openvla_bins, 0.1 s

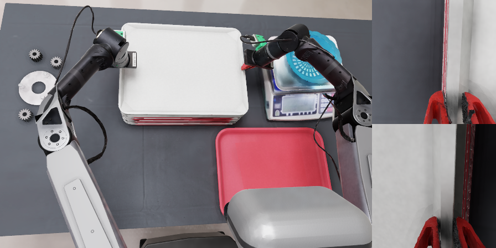R 214 -198 977, -40 19 90, 92 8 39, 8. L -220 -199 920, -13 0 99, 99 0 13, 10. Camera 1010, 13 -27 -95

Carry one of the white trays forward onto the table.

127 131 127 128 128 128 0 126 132 127 128 128 128 0
